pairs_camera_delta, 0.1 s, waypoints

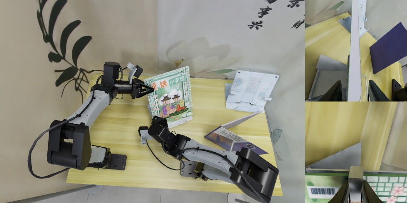R 15 88 823, -28 -45 85, -21 -83 -51, 15. L -12 -59 752, 95 1 31, 28 44 -86, 29. Camera 863, 2 -39 -92

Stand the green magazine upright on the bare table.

R: rotation rx=+0.0 ry=+0.0 rz=-0.2 grip=-4 | L: position x=+0 y=-1 z=+0 rotation rx=+0.4 ry=-0.4 rz=-0.6 grip=-8
